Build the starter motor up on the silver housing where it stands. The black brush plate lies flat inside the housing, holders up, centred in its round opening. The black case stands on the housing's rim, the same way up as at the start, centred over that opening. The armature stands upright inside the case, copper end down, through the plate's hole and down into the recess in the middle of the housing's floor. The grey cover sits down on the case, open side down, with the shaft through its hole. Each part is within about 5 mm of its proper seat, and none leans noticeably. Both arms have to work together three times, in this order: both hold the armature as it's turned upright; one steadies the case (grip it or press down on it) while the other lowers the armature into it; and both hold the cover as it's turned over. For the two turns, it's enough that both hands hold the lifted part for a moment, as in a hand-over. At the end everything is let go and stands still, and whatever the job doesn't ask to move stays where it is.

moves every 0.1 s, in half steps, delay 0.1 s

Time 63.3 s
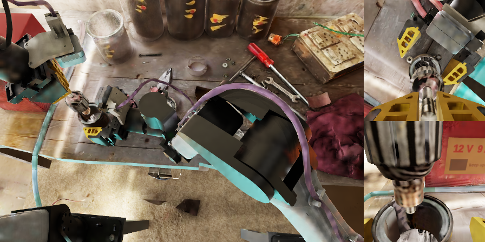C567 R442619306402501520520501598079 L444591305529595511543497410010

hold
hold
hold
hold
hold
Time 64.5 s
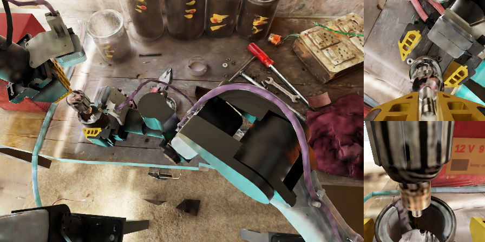C567 R442619305402501519519501598079 L444591305530595511543497410010

R500502492498500499492
R505502497498502499495
R506502500
R506502500
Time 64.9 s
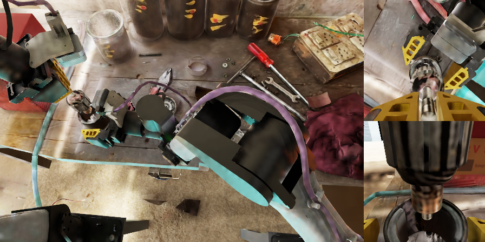C567 R441619304402501519519501598072 L444591305530595511543497410010

R506502500
R506502500498502499495
R506500500500502500495
R504496501
R502494501
R502494501
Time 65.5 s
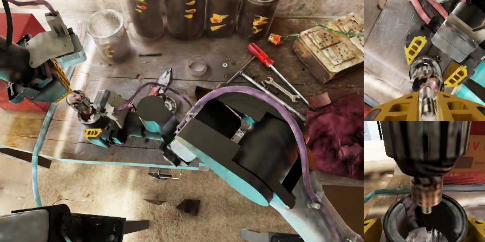C567 R441620304402502519519501598067 L444591305530595511543497410010

R502494501
R502494501500500500494
R502494501500500500494
R502494501
R502494499
R502494499
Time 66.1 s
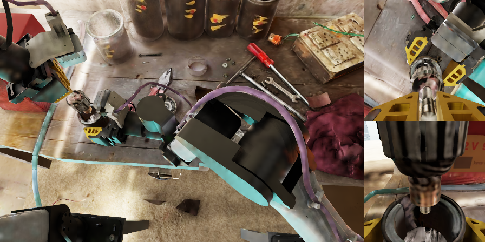C567 R441620304402502520520501598062 L444591305530595511543497410010

R502494499
R502494499499498502495
R501492498499498502495
R501492498
R501492498
R501492498
R501494498499498502494
R501492498502498501494
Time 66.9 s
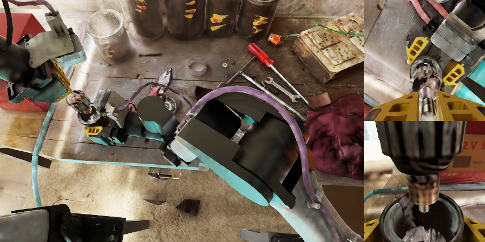C567 R442620304402502520520501598059 L444591305530595511543497410010

R501494498502498501494
R501494498500498500504
R501494498
R501492498
R501494498
R501494498 L500504500
R501494498 L498508499
R501492498 L498516499502500501490
R501494498 L498522501
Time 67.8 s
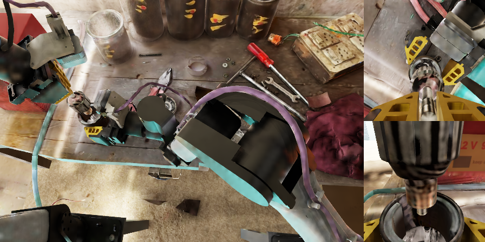C567 R442620304402502520520501598059 L444592305530595511543496410010

R501494498 L499524504508500502490
R501494498 L498522506510500503490
R501494498 L498520508512500503490
R501492498 L497514510512500503490
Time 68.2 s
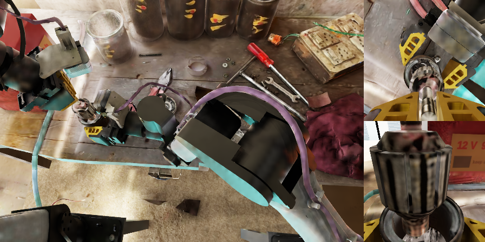C567 R442620304402502520520501598059 L444598304530595509543495410010

R501494498 L497510510512500503490
R501494498 L497508510510500503490
R501494498 L498504508510500503490
R501494498 L498500506510500503490
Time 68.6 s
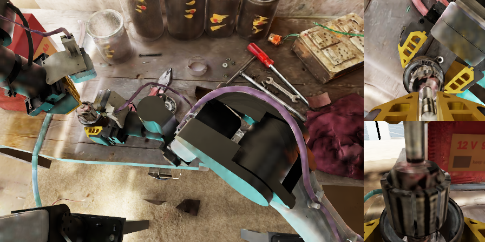C567 R442620304402502520520501598059 L444602304530595510543496410010

R501494498 L498496506510500503490
R501494498 L499490504508500502490
R500494500 L499488504508500502490
R500494500 L497488503508500502490
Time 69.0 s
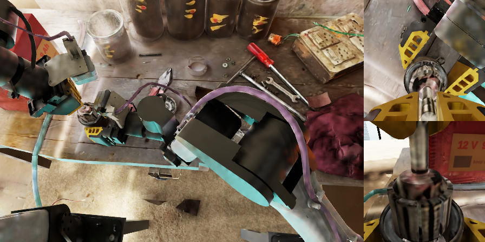C567 R442620304402503520520501598059 L444603304530595510543496410010

R500494500 L497488503508500502490
R498494499 L497488503508500502490
R498494499 L499488502508500502490
R498494501 L499488502508500502490
R499494502 L499490502506500502490
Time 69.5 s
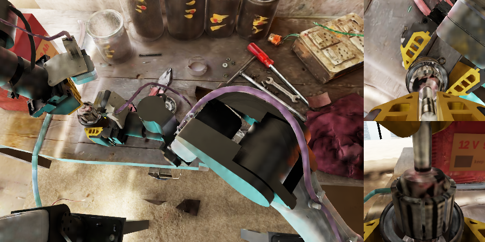C567 R442620303402503519519501598059 L444603305530595512543497410010

R499494502 L499492502
R498494501 L498494501
R498494501 L498494501
R498494501 L499494502
R499494502 L499494502
R499494502 L499494502
R498494501 L499494502
R498494499 L499494502
R498494499 L499494502
R499494502 L499494502
R499494502 L499494502
R499494502 L499496502
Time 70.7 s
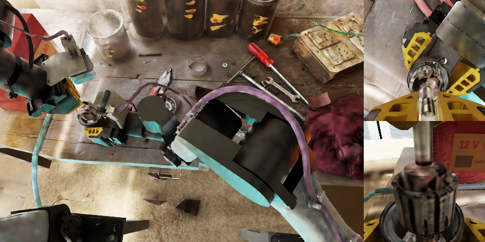C567 R442620303402503519519501598059 L444602305530595513543499410010

R498494499
R498494499
R498494499
R499494502
R499494502 L500500500
R499494502 L499502498
R498494501
R499494502
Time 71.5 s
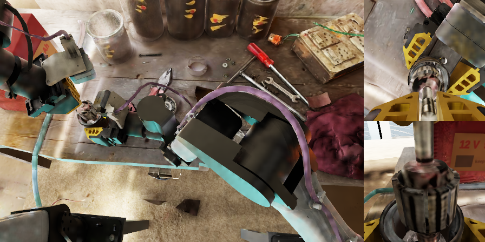C567 R442620303402503519519502598059 L444601305530594514543500410010

R499494502 L501506498
R499494502 L501506498
R498494501 L499506498
R498494501 L499506498
R498494501 L499506498
R499494502 L499506496
R499494502 L499506498
R499494502 L499506496
R499494502 L499506498
R499494502 L499506498
R499494502 L499506498
R498494501 L499506498
R498494499 L499506498
R498494499 L499506498
R499494502 L499506498
R499494502 L501504498
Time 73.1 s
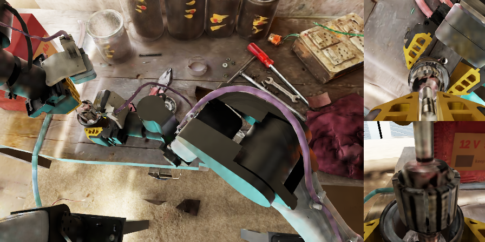C567 R442620303402503519519502598059 L444602305530594514543500410010

R499494502
R498494501
R499496502
R499496502
R499494502
R498494501
R498494499
R498494501
R499496502
R499494502
R499494502
R499494502
R498494501
R498494499
R498494501
R499494502
R499494502
R499494502
R499496502
R499494502
R498494499
R498496499
R499494502
R499494502
R499494502
R498494499
R498494501
R499494502
R499496502
R499496502
R498494501
R499496502
R498494501
R498494501
R498494501
R499496502
R499496502
R498494501
R498494501
R498496501
R499494502
R499494502
R499496502
R498494501
R498496499
R498496501
R499496502
R499494502
R499494502
R498494501
R498496501
R498496501
R499496502
R499494502
R499494502
R498496499
R498494499
R498496499
R499496502
R499494502
R499496502
R499496502
R499496502
R499496502
R498496499
R498496499
R498496499
R499496502
R499496502
R499496502
R499496502
R499496502
R499496502
R499496502
R499496502
R499496502
R498496499
R498496499
R498496499
R499496502
R499496502
R499496502
R499496502
R499496502
R499496502
R499496502
R498496499
R499496502
R500496500
R499496502
R498496499
R498496499
R499496502
R499496502
R499496502
R498496499
R499496502
R499496502
R499496502
R498496499
R498496499
R499496502
R499496502
R499496502
R498496499
R499496502
R499496502
R499496502
R498496499
R499496502
R499496502
R499496502
R498496499
R499496502
R499496502
R499496502
R499496502
R499496502
R499496502
R498496499
R499496502
R499496502
R499496502
hold
R499496502
R499496502
R499496502
hold
R499496502
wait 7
L499500498
L499500498
L499500498
hold
hold
hold
L499500496499500502490
L498500493
L497500495
L499500496
L499498498
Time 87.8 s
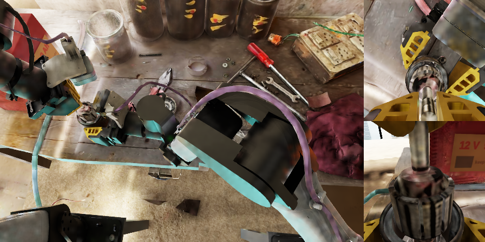C567 R441620303402503519519502598059 L444603304529595513543499410010

L499498498
L498496499
L498496499
L498496499
L498496499
L498496499
L498496499
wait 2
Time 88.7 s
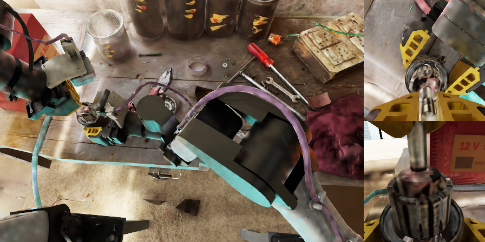C567 R441619303402503519519501598059 L443602304529595514543500410010

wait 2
L499502502
L501504504499498498490
L501508504497498497490
L501512504495500496490
L503516503493500496490
L503518503490500497490
L503522503488500497490
L503524503488500497490
L501520504490500497490
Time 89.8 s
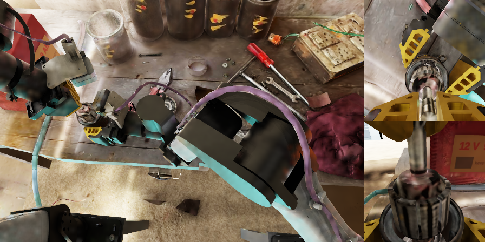C567 R441619303402503519519501598059 L443603304529595512543498410010

L501516504493500496490
L501514504493500496490
L503514505495500496490
L503518505495500496490
L503522505
L503528503
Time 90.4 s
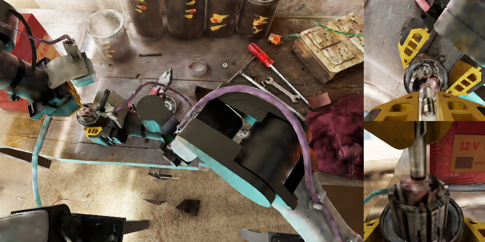C567 R441619303402503519519501598059 L443604304529595511543498410010

L501532502
L503532503
L503530503497500497490
L503530505
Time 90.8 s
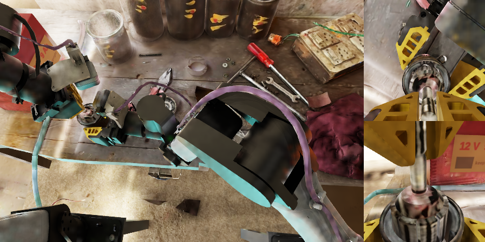C567 R441619303402503519519501598059 L443606304529595511543498410010

L503530505
L503528505
L503530505
L503530505499500498490
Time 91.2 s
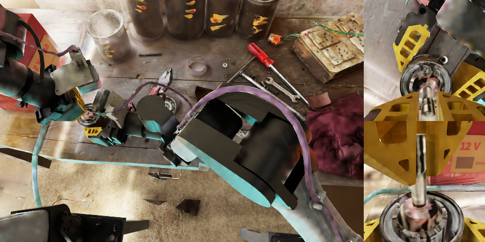C567 R441619303402503519519501598059 L443609303529595512543498410010

L503530505
L503526503
L500500500500500500490
hold
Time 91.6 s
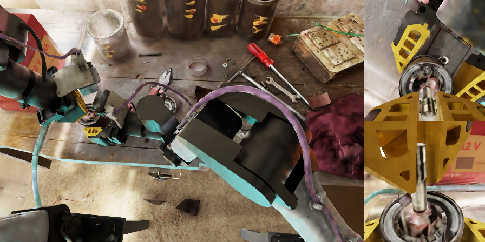C567 R441619303402503519519501598059 L443610303529595512543498410010

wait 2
L499494502
L499488502
L501486504503500503490
L503484505506502508490
L503490505506502508490
L501494504505500506490
L498498506
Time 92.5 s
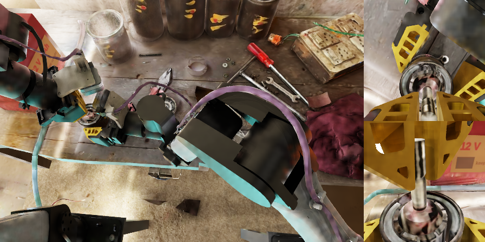C567 R441619303402503518519501598059 L444609303527595513542501409010

L499500504
hold
hold
hold
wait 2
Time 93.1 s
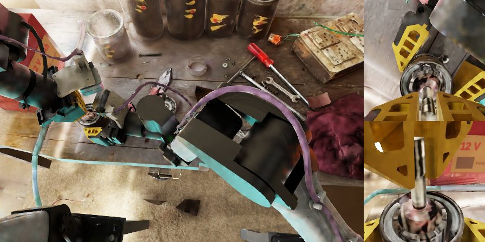C567 R441619303402503518519501598059 L443609303526596513542501409010

L501504502
L501508502
L499510502
L499512502
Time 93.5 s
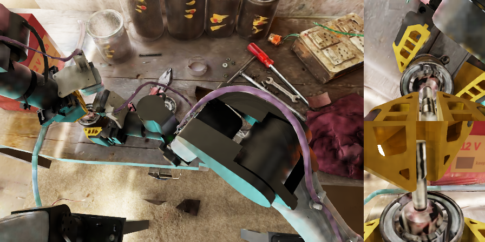C567 R441619303402503518519501598059 L444610303526596513543501410010

L499512502
L499516502
L499520502
L499520504
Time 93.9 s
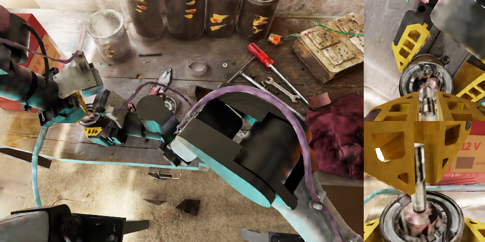C567 R441619303402503518519501598059 L444610303526596514543502410010

L500500500
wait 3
L500494500
L500488500
L499486504492500500490
L500484508482502497490
L500490508484502497490
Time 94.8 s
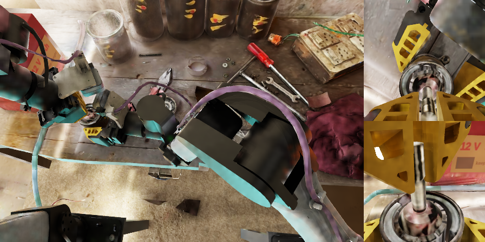C567 R441619303402503519519501598059 L444609304526596513543501410010

L499502504486502498490
L499502498492502498490
L499500498494502498490
L501500498494502498490
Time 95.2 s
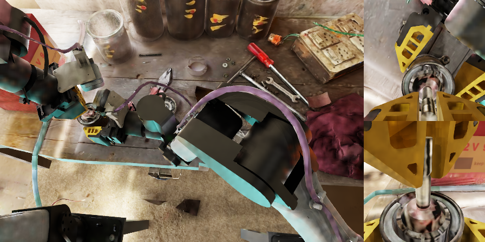C567 R441619304402502519519501598059 L443609305527596510543498410010

L501500498494502498490
L501504498494502498490
L499508498494502498490
L501512498494502498490
L501516498494502498490
L501520498494502498490
L501524496494502498490
L499528496492502498490
L499530496492502498490
L501524498494502498490
L501524496494502498490
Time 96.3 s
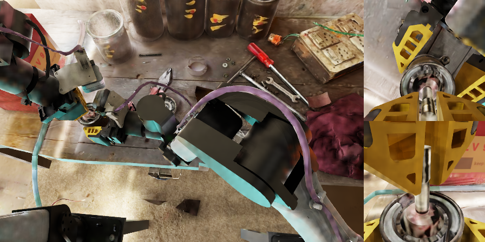C567 R441619304402502519519501598059 L444610304527596510543497410010

L501524496494502498490
L501524498494502498490
L500500500500500500490
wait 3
L500496500
L500490500
L497486497504502493490
L495484494508502486490
L497490495508502486490
L499496496505504489490
L501500496504506495490
L503500497504504495490
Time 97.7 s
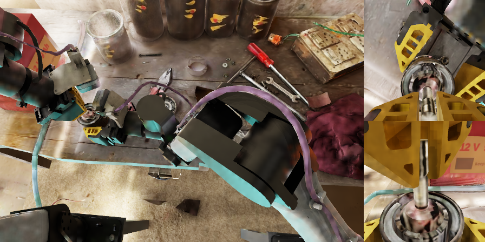C567 R441619303402502519519501598059 L443609304531594512544497410010

L501500496502504494490
L503500497502504494490
L502498499503504497490
L502498499
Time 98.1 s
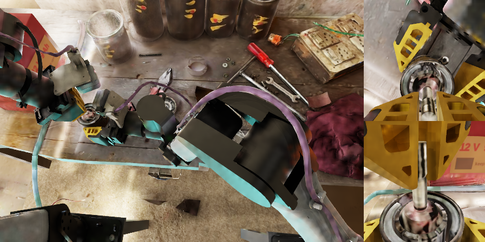C567 R441619303402502519519501598059 L443609304531594512543497410010

hold
hold
L503498497
hold
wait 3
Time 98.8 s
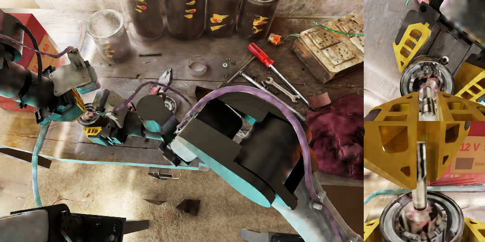C567 R441619303402502519519501598059 L443609304531594512542498409010

hold
hold
hold
L502504499
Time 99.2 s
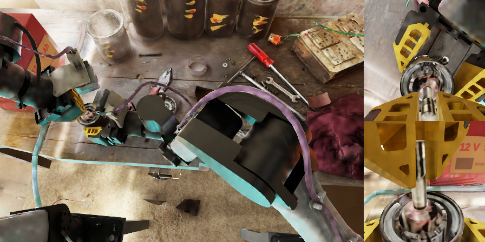C567 R441619303402502519519501598059 L443609304532594513542498409010

L502508501
L502512501
L502514501
L502514501
L502516501
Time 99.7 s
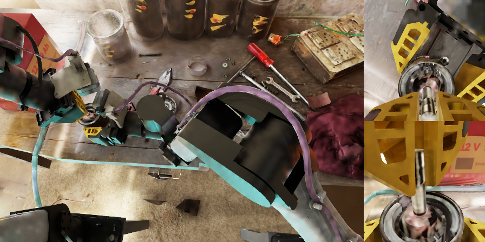C567 R441619303402502519519501598059 L443611303532594513542498409010

L501516502
L502518501
L502518501
L500500500500500500490
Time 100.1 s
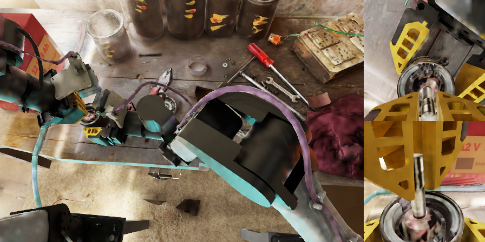C567 R441619303402502519519501598059 L443611303532594514542499409010

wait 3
L500500500500500500524
L500500500500500500524
L500502500500500500519
L498504499
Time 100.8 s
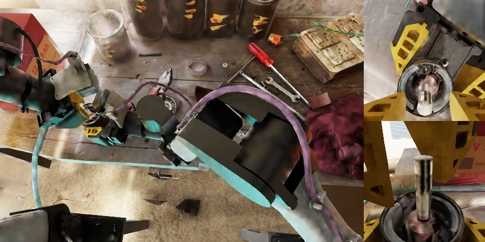C567 R441619303402502519519501598059 L443610303533593515542500409033

L498506499
L498506499
R500500500500500500521 L498498499
R500500500500500500521 L498490499
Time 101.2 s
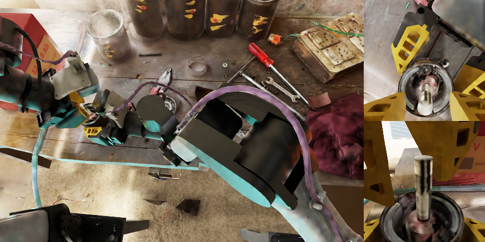C567 R441619303402502519519501598066 L443610303533593515542500409033

R511502497500500500514 L498470499
R522504496 L498450501
R547504489 L496438499
R570498489 L499440489493500502500
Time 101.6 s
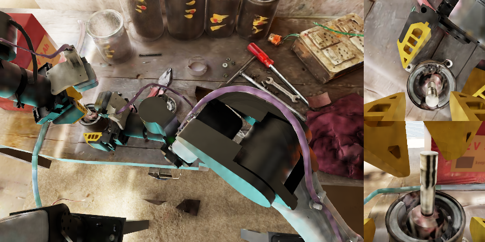C567 R443620302402503519519501598079 L443606306533593518542503409033

R590480493499502496500 L501464482490490499540
R595464497500504494500 L502482478490480497540
R592450506497506480500 L502492480497458495525
R588448513493508467500 L503498482502438492500
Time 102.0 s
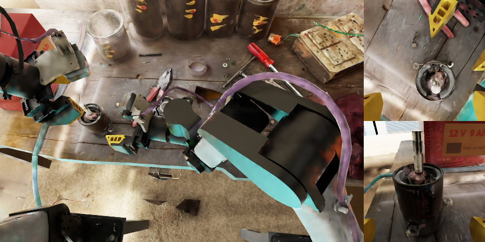C567 R459618302403508523524503597079 L443598305532592523547506412075

R586462519484512449500 L504504487507418490500
R588486520476514434500 L499504502512402489500
R593516517464516423500 L494502513515394490500
R599538519457520414500 L486500521519386491500
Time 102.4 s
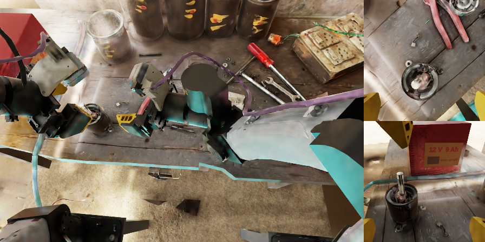C567 R471601306408524530531499595079 L446598300527588540576506435077

R600542521457522414500 L479498523521380492500
R604542516458522417500 L474496526524376490500
R593558504463518428500 L469492528526372491500
R579574494468514440500 L463490527529370492500
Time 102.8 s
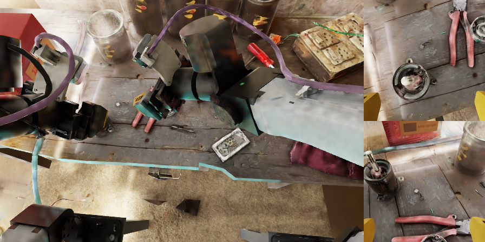C567 R480599313422552535541499591079 L449598300513584553595505469077

R556596485473508457500 L459488525531376493500
R536600490479504471500 L456486522531384495500
R521600498487502481500 L454490522525406499500
R515608498488500484500 L459490519522426502500
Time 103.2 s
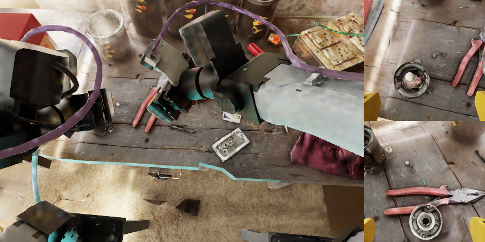C567 R486607313434567533545500589079 L449597301489578561598498521077

R513594500489500488500 L464486514517448507500
R510572503494500492500 L469484512514466508500
R507546504495500494500 L474482509511476512500
R508538502495500494500 L476484510509482513500
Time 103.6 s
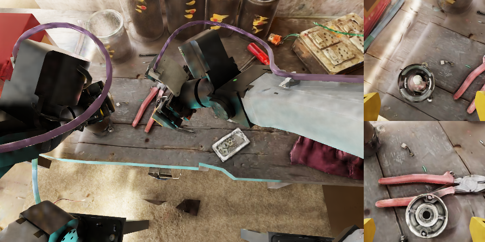C567 R487615313435569532545501589079 L447598302481577561594496535077

R511536499494500492500 L479484508509484513500
R511536497494500492500 L479486508507486512500
R511538497492500491500 L481486509507486512500
R511538497492500491500 L481486509507486512500
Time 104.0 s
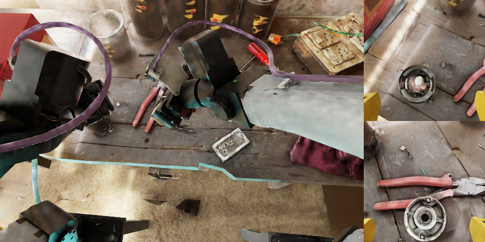C567 R486615313435568533545500589079 L447598302480576561593495537077

R512540495492500491500 L481486509507488512500
R512540495492500491500 L481486509506488514500
R512540495492500491500 L481486509506488514500
R514540496492500491500 L481486509506488514500
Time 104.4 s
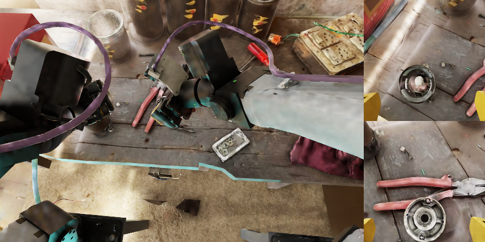C567 R486615313435568533545499589079 L447598302480576561593495537077

R514540496490500491500 L481486507506488514500
R512536495492500491500 L481486507506488514500
R510530495492500493500 L483486508505488512500
R510528495493500494500 L483486508505490512500
